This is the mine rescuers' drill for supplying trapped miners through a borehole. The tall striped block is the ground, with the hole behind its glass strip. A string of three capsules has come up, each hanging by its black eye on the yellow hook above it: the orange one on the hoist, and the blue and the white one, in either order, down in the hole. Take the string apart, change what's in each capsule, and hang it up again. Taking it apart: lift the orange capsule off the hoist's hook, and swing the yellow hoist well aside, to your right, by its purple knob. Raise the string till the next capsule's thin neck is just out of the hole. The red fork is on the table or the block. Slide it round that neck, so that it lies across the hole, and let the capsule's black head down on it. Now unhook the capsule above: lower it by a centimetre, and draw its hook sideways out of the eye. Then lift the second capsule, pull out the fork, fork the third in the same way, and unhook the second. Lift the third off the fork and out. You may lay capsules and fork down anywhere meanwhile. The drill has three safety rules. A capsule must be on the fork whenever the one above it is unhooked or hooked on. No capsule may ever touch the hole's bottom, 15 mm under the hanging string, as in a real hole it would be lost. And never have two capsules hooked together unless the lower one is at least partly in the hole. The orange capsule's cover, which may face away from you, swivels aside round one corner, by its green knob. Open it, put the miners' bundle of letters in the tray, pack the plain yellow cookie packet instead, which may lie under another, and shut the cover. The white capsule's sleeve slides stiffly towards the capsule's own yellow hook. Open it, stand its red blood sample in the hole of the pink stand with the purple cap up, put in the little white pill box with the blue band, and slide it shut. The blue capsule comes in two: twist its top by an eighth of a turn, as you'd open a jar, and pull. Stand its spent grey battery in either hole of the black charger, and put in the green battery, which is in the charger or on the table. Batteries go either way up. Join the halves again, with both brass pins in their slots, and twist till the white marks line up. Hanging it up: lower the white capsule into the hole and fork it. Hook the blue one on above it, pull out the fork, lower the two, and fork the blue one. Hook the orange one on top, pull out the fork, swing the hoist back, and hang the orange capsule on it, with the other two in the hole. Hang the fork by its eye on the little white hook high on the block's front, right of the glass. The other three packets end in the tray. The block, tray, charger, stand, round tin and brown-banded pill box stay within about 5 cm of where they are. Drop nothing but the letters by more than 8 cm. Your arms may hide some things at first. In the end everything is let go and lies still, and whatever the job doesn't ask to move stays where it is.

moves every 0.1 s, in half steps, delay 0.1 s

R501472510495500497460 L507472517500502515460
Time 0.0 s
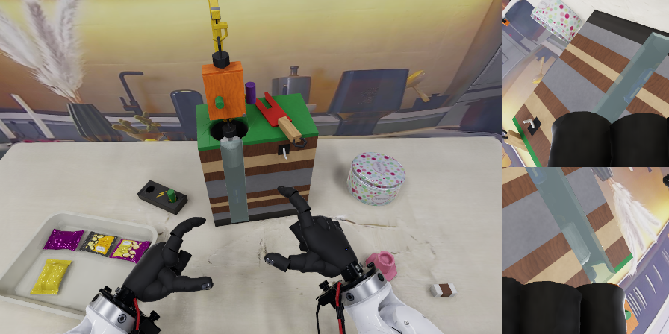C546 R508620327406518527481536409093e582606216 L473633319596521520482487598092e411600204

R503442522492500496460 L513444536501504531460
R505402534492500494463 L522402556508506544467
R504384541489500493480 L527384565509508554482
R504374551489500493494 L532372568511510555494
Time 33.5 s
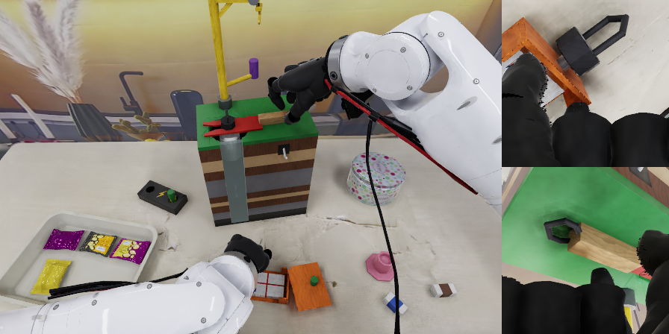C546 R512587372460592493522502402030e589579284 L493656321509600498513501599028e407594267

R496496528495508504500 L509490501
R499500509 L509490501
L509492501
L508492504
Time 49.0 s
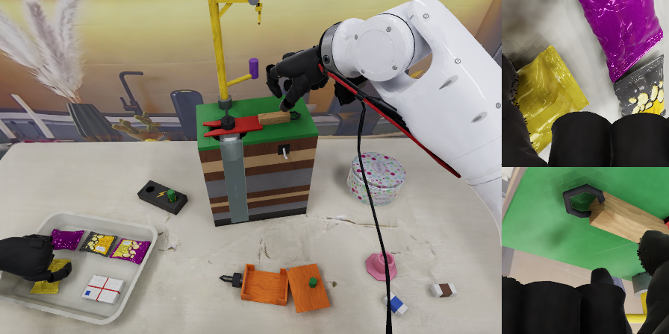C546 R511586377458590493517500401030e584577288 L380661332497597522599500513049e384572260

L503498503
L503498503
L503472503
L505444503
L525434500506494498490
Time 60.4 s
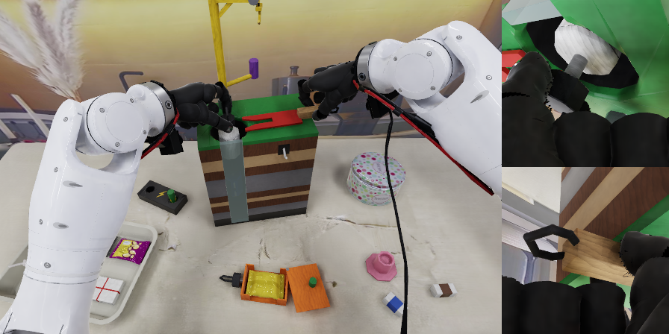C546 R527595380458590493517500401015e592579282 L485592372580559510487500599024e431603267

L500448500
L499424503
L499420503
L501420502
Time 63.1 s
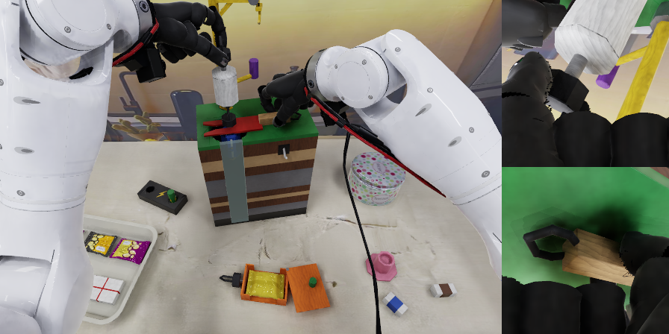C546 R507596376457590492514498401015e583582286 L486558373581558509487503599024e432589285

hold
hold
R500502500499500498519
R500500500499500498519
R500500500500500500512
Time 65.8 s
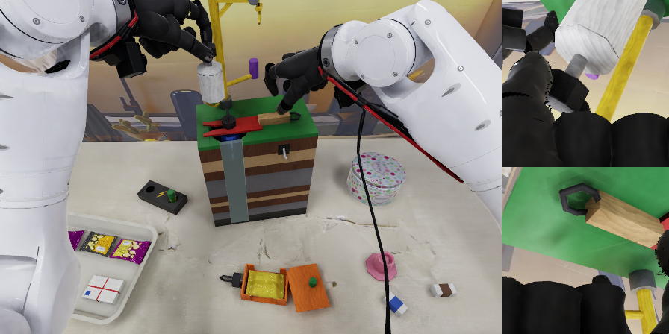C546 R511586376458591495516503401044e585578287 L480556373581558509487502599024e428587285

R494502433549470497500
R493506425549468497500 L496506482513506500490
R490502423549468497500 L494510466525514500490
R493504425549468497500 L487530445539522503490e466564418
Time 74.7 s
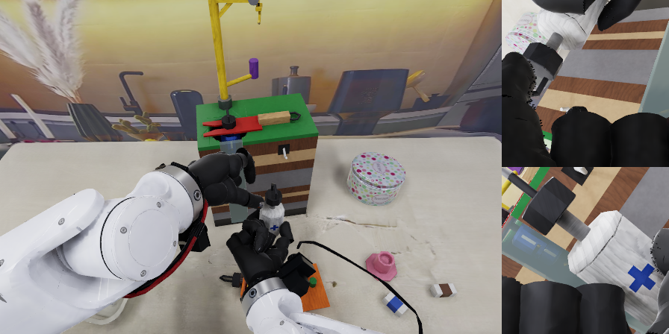C546 R504620332550510586586500449040e586604251 L498599331577563513478507597037e396589260

L533526506e537530505
L532524507e538532501
L530526503
L515516502
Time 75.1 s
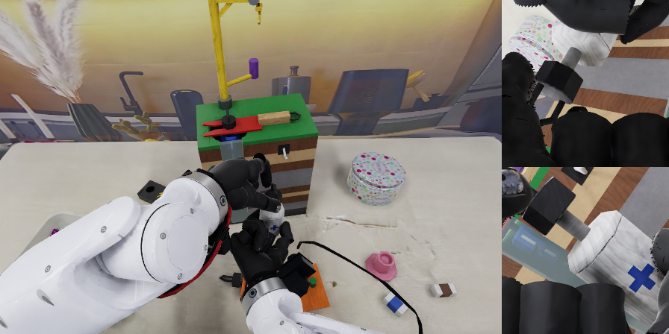C546 R504620332550510586586500449040e586604251 L504603333577563513478507597037e403593262

L504510499
hold
hold
hold
L500502500500498500461
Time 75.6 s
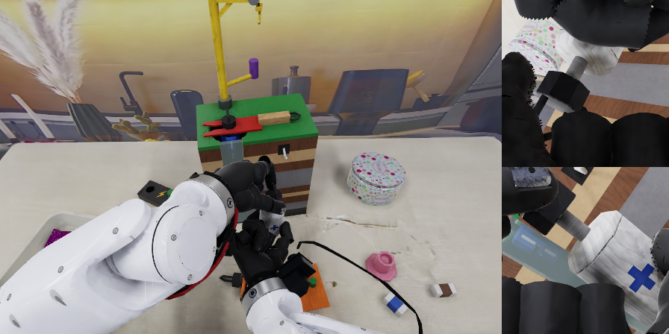C546 R504620332550510586586500449040e586604251 L506605333577563513478507597037e404595262

L500502500500498500461
L500502500500500500479
L500502500500500500479
L499502498500500500479
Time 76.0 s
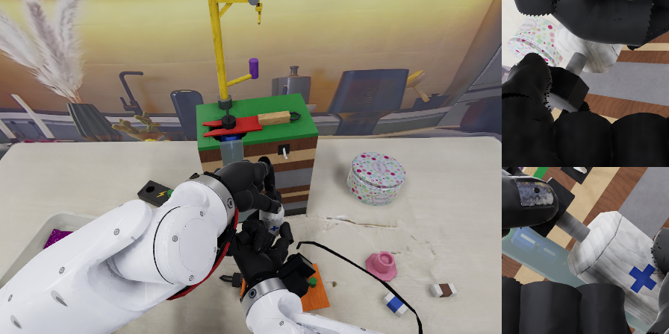C546 R504620332550511586586500449040e586604251 L506605333577563514477507597024e404595262

hold
hold
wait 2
R500500500500500500522
R500500500500500500522
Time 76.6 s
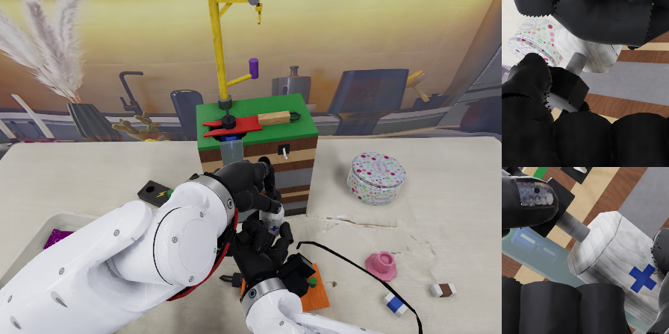C546 R504620332550511586586500450040e586604251 L506605333577563514477507597024e404595262

R502500499500500500519
hold
hold
hold
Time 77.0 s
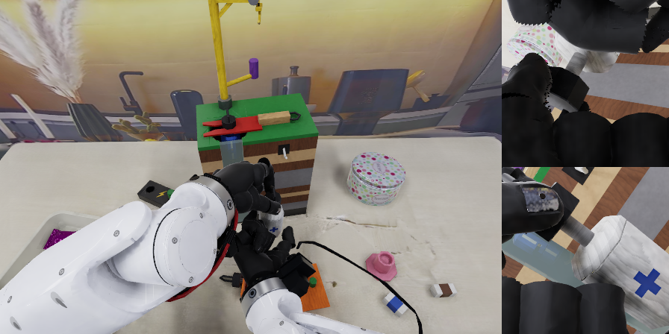C546 R504620332550510586586500450056e586604251 L505605333577563514477507597024e404595262

hold
R487500479
R474496458
R462498445487490504500
R460500447473480508500e515486522
R461496458464472513500e533474532 L490502501487508498490e503508491
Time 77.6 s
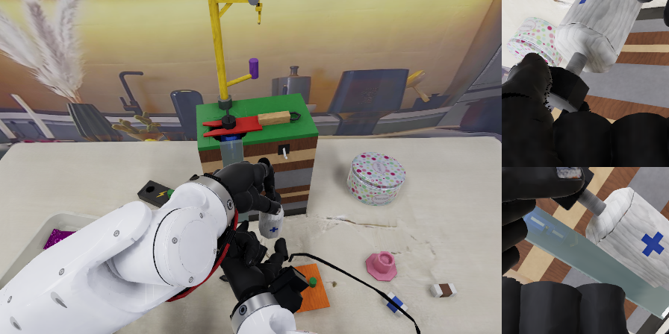C546 R500619325548514586587499451056e584606249 L505605333577563514477507597024e404595262

R462488466461468516500 L479506500474516498490e496500493
R468486470461468516500 L461516510461522496490
R471484475465470515500 L451528511452528494490
R481488485474480510500 L445528519455526495490
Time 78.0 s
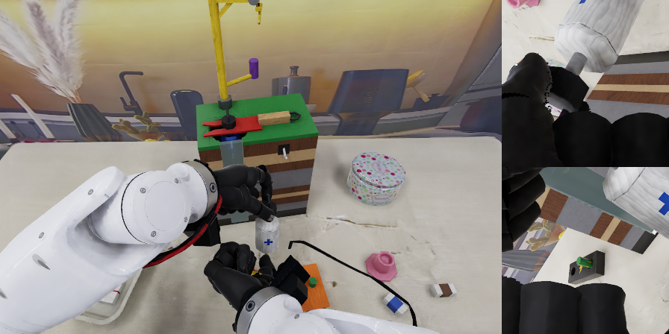C546 R491620316523547585597498475056e591600254 L502609330578560485494531595024e403593262

R487490492483486507500 L447528519455526495490
R492496496491492505500e510486518 L461522516465520496490
Re507488517 L470514518479512498490
L488506508489506499490
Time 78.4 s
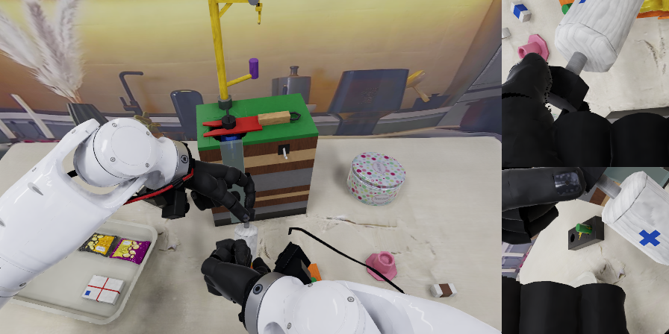C546 R489618314513558581599501484056e594597256 L494614332574549455511557581024e402589267

L496502508
hold
hold
hold
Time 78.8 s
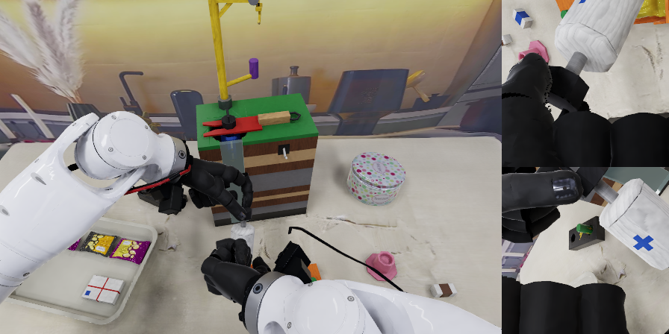C546 R489618314513558581599500484056e594596257 L493614333574548453512559579024e402588269

R502512514
R506522525
R509530535
R510530537
R509526535
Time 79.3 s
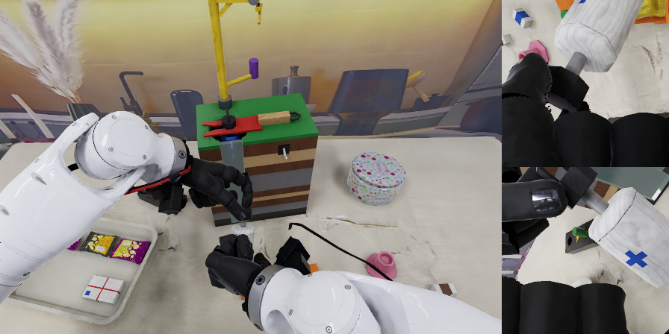C546 R490623319512558581599501485056e595595258 L493614333574548453512559579024e402588269

R508524531
R506514519
R502506508
hold
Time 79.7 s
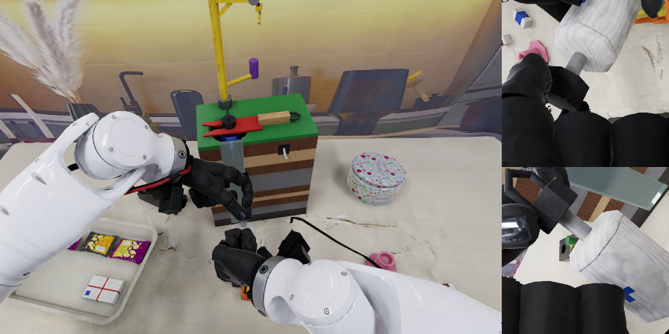C546 R491626323513558581599500484056e596594260 L493614333574548453512559579024e402588269

hold
R498498501503500501460
R498498501503500501460
R499502498500500500465
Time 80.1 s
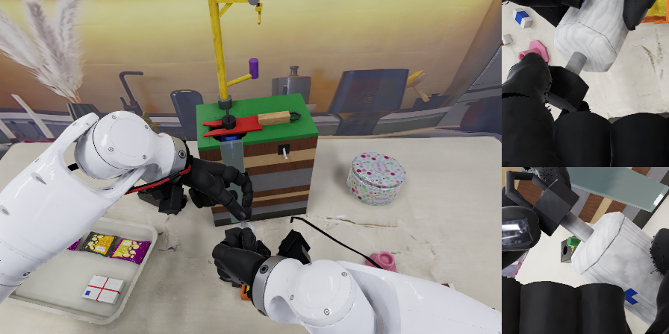C546 R491626324512557581599501484039e596594260 L493614333574548453513559579024e402588269

R499502498500500500465
R501502497500500500465
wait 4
R498516488
R495532478
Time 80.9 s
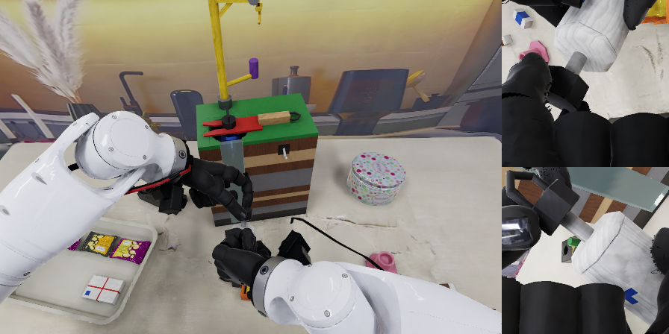C546 R491626323512556582599501484039e596594259 L493614333574548452513560579024e402588269

R495544470
R495546470
R495542472
R496540474
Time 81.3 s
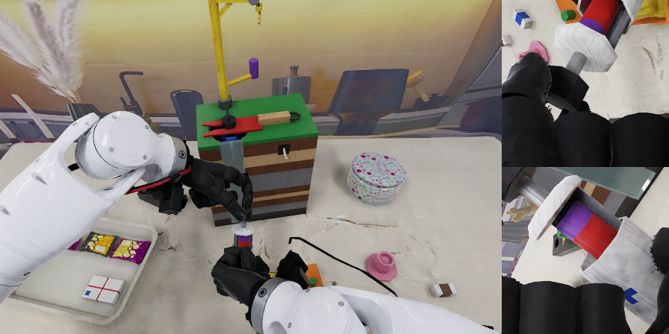C546 R490633319512556582599502484039e596596257 L493615333574548452513560579024e402588269

R497524484
R498512492
R499506496
R499506496
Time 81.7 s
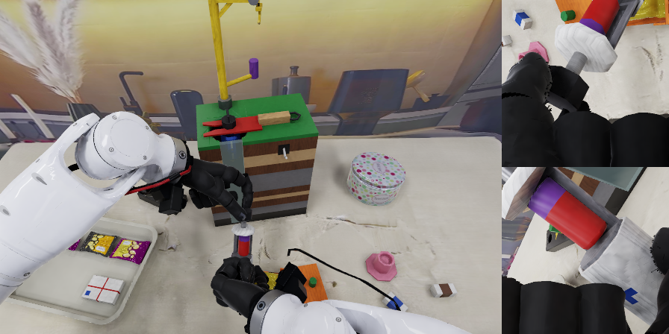C546 R490637316512556582599502484039e595597255 L493615333574548452513560579024e402589269

R499506496
R499506496
R499506496
R501506496
R501504496
R501504496
R501504496
R501504496
R501504496
R499504496497500499517
R499504496497500499517
R499504496498498501514
R499494504
R503492510 L499504496
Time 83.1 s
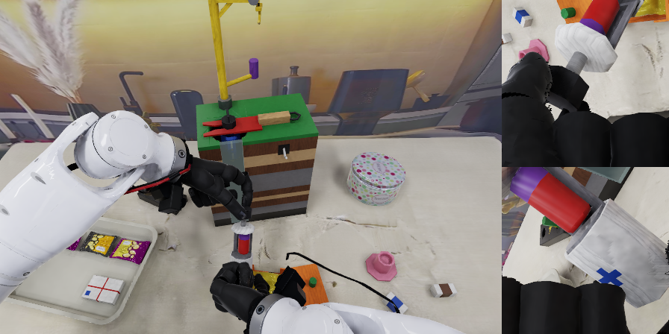C546 R489639315512558580599501485050e595597255 L493614333574548453512559580024e402588269

R501490510 L499504496
R501490510 L499502496
R496476489 L499502498
R494460468 L499504498
R494436487496500501500 L499504498
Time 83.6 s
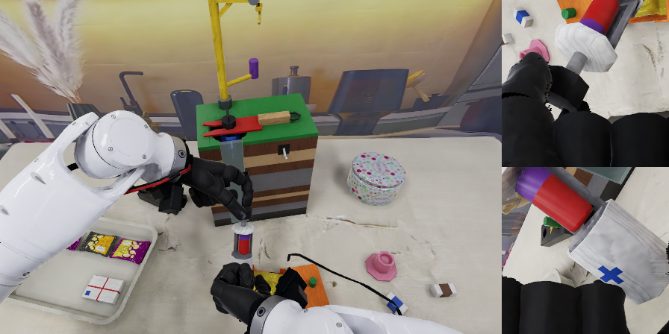C546 R489637312512558581599500485050e595597255 L493614333574548453513559580024e402588269

R500420519490500503500 L499504498
R504416547495504506500 L499504498
R504432547497504505500 L499504498
R503458530
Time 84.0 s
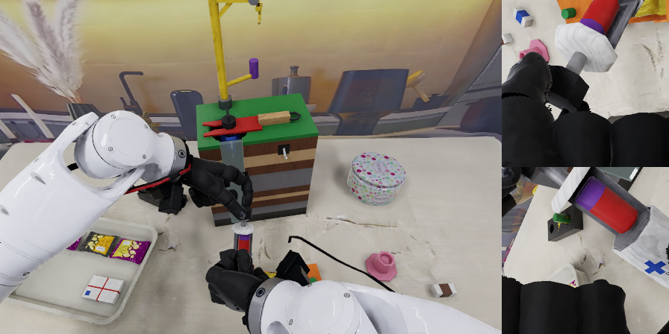C546 R489626313512565575599500485050e595596256 L493614333574548453513559580024e402588269

R500474519
R499488509
R500490508
R501490510
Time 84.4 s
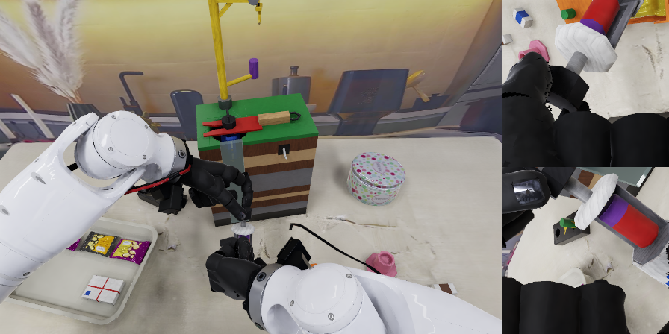C546 R489623315512565575599500485050e595596257 L493614333574548453513559580024e402588269

R501490510
R500490508
R500488508
R501488510
R501490510
R501490510
R500490508
R500490508
R500490508503500501476
R501490510503500501476
R501488510504502501492
R501488510
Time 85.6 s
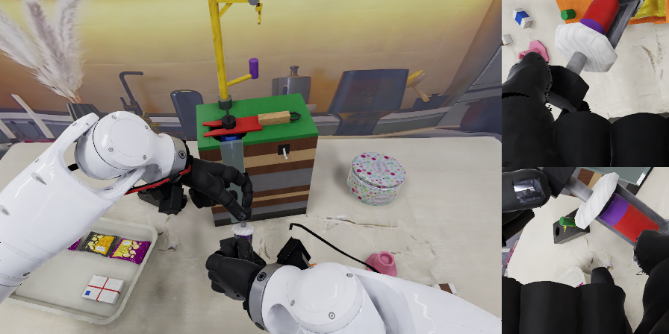C546 R490623315511565575599500485027e595596257 L493614333574548453513559579024e402588269

R500490508
R500490506
R500490508
R502500518
R503508530
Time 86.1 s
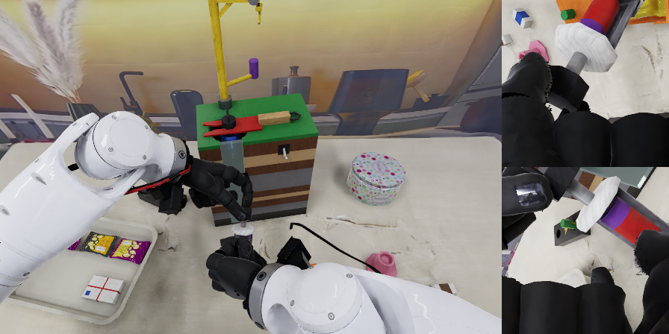C546 R490623316512565575599500485027e595596257 L493614333574548453513559579024e402588269

R508512537504500499500
R508510537
R507508536
R506506534
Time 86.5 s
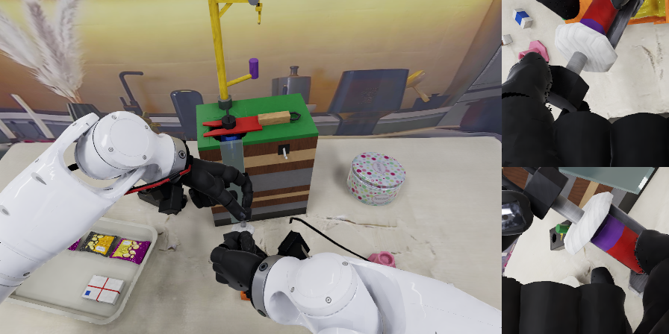C546 R490627321511565575599500485027e595595259 L493614333574548453513559579024e402588269

R505498523
R502492514
R502490512
R502490512
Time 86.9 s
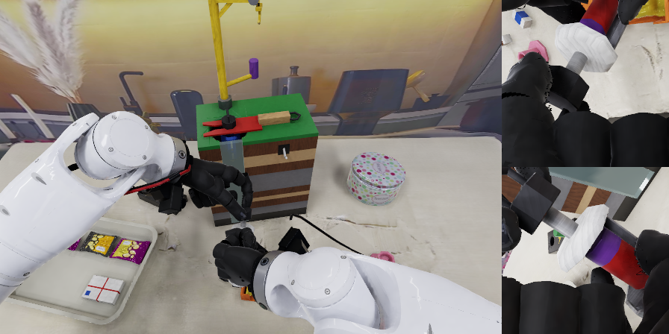C546 R491628323511565575599500485027e595595260 L493615333574548453512559579024e402588269

R502490512
R504490511
R503492510
R502494508
R502494508
R502494508
R502494508
R502494506
R501496504
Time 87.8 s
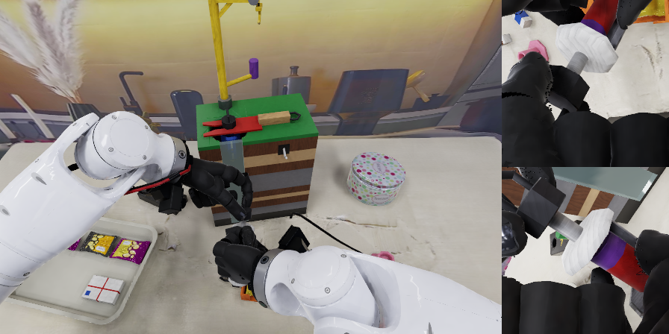C546 R491628324511564576599500485027e595594260 L493615333574548453512559580024e402588269

hold
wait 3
R501498502500500500473
R501498502500500500473
R500500500500500500487
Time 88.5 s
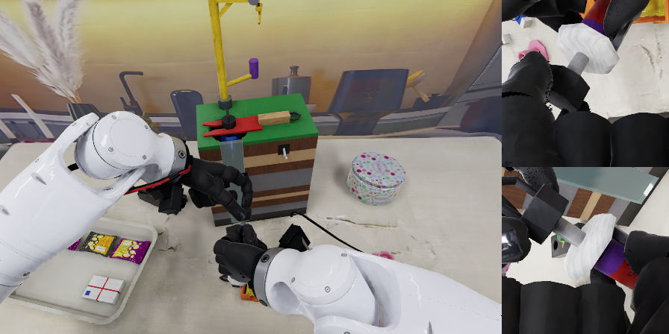C546 R491627324512564576599500485018e595594260 L493615333574548453512559580024e402588269

R499500498500500500487
R499500498500500500487
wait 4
R496490482
R494478466
R503476457502502499490 L497502503
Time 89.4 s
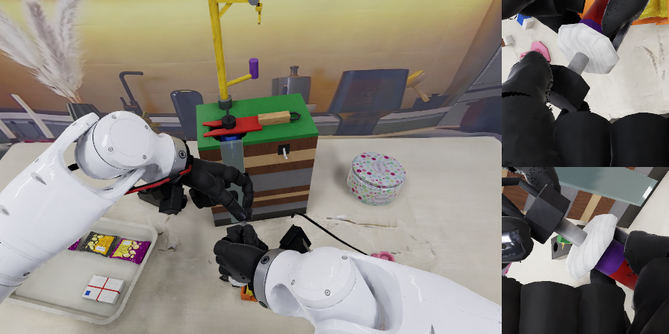C546 R491627324513563576599500484018e595595260 L493614333574547452513560579024e402589269

R516480457504506499490 L497500503
R557506476512520492490 L497500503
R594528493519530488490
R611548494518532484490
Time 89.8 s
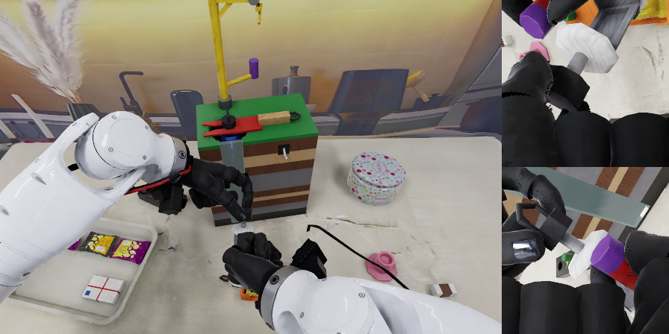C546 R500623319525555580596498472018e598594253 L493614332574548452513560579024e402588269

R615550497518534484490
R615552499518536484490
R615552499520536483490
R615552499520534483490
